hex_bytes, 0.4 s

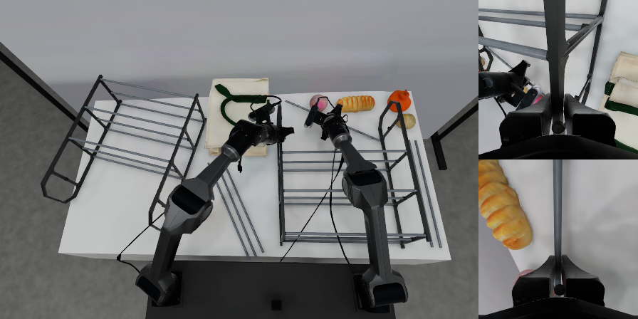R 286 1053 596, 20 80 56, -41 59 -70, 7. L 72 905 457, 45 82 34, -88 47 4, 13. Camera 1084, -7 92 38, 100 8 0

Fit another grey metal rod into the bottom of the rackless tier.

80E8197FE7FE8047FFFFF800800800800800800FFF
